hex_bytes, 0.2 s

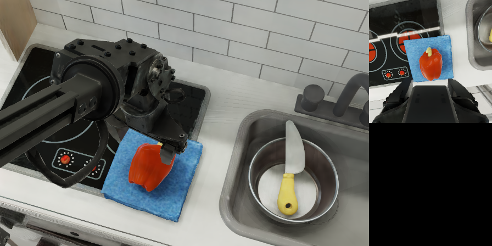R -43 540 253, 0 100 2, 89 1 -45, 55. Camera 648, 0 89 45, 100 0 0

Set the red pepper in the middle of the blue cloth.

done
